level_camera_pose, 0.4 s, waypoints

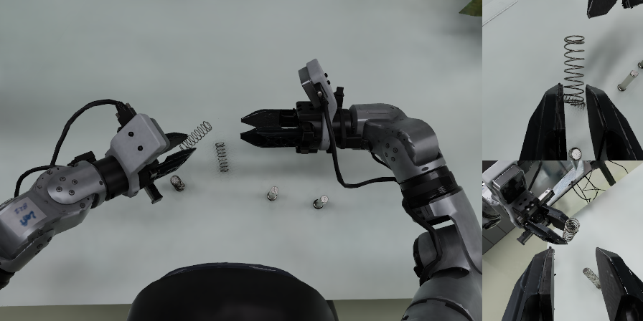R 11 544 182, -100 1 -1, 0 62 78, 31. L -77 562 163, 71 50 50, 57 1 -82, 17. Camera 718, 0 97 24, 100 0 0
R503636296400501499500562578031 L481641291571550550557501418017

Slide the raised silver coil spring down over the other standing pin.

R503636296400502499501562578032 L483640291573548548554501416000
